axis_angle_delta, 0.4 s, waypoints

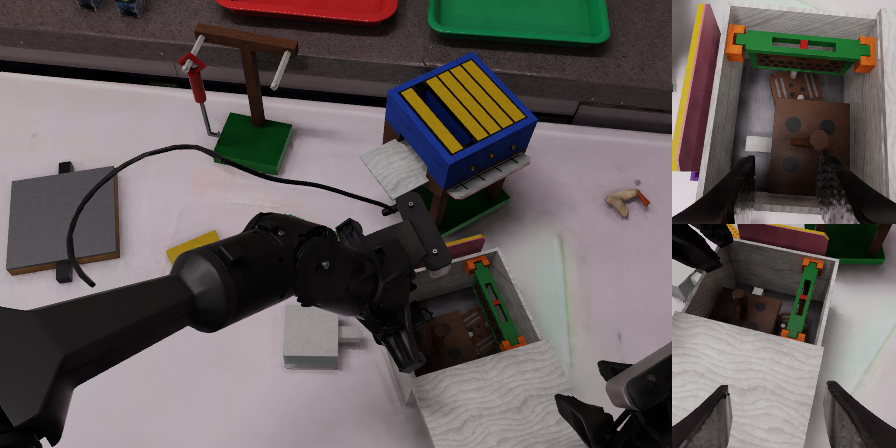R 201 -185 179, 56 47 -68, 63 -78 -2, 49. L 288 -32 124, 24 -51 -83, -89 -46 2, 33. Camera 2 15 752, 51 6 -86, 11 -99 0

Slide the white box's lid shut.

right position: -4.2 2.0 -2.1; rotation: -0.52 0.52 0.68 14.2; gripper: 5.0
left position: 3.3 4.6 0.4; rotation: 0.19 0.20 0.96 14.5; gripper: 3.4
